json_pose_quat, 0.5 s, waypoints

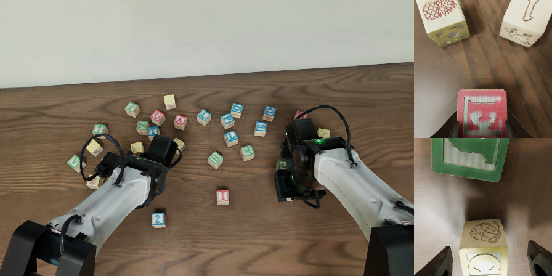R 359 -231 28, -2 0 -100, -1 -100 0, 56. L 414 186 22, 27 50 -82, 86 -51 -2, 29. Camera 168 -15 749, 45 -2 -89, -7 -100 -1
{"right": {"position": [0.359, -0.231, 0.028], "rotation": [0.002, 1.000, -0.003, -0.010], "gripper": 0.056}, "left": {"position": [0.414, 0.186, 0.022], "rotation": [0.156, -0.831, -0.471, -0.252], "gripper": 0.029}}

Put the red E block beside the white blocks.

{"right": {"position": [0.358, -0.230, 0.017], "rotation": [0.002, 1.000, -0.006, -0.016], "gripper": 0.017}, "left": {"position": [0.411, 0.183, 0.010], "rotation": [0.162, -0.833, -0.468, -0.247], "gripper": 0.050}}
